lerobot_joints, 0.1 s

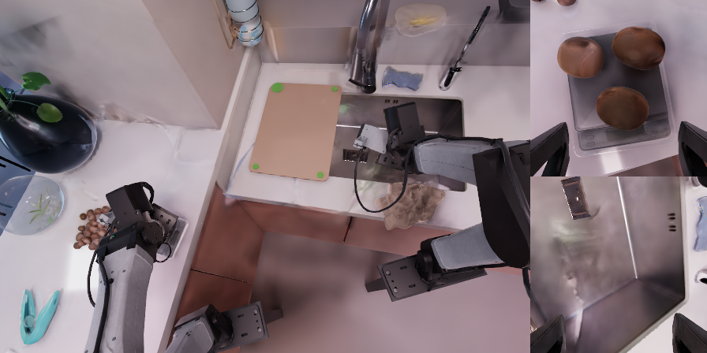R joints -4 87 31 -1 12 -59, 321 -311 366, 52 -25 -82, 62 -55 56, 66. L joints 8 67 42 -38 -19 -34, 257 344 455, 37 39 -84, 73 -68 0, 69. Camera 3 -1 1080, 43 6 -90, -25 -95 -19
{"right_j1.pos": -4.2, "right_j2.pos": 87.2, "right_j3.pos": 31.4, "right_j4.pos": -1.0, "right_j5.pos": 12.2, "right_j6.pos": -59.3, "right_grip.pos": 68, "left_j1.pos": 8.4, "left_j2.pos": 67.2, "left_j3.pos": 41.7, "left_j4.pos": -38.0, "left_j5.pos": -19.4, "left_j6.pos": -33.9, "left_grip.pos": 70}

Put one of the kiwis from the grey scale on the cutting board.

{"right_j1.pos": -9.0, "right_j2.pos": 87.7, "right_j3.pos": 30.1, "right_j4.pos": -2.9, "right_j5.pos": 4.4, "right_j6.pos": -64.6, "right_grip.pos": 67, "left_j1.pos": 8.4, "left_j2.pos": 67.2, "left_j3.pos": 41.7, "left_j4.pos": -38.0, "left_j5.pos": -19.4, "left_j6.pos": -33.9, "left_grip.pos": 69}
